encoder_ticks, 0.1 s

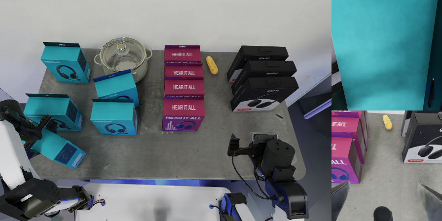R joints 6 41 69 -63 3 2, 214 -294 316, 79 2 -61, 3 -100 0, 88. L joints 36 83 83 -89 3 -29, 200 430 199, 0 -5 -100, 91 -42 2, 79. Camera -9 -2 945, 44 -2 -90, 3 -100 4
2113,2517,2832,1328,2086,2068,88,2455,2990,2987,1031,2087,1717,79

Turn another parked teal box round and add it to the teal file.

2113,2517,2832,1328,2086,2068,88,2505,3017,3018,1074,2102,1547,39
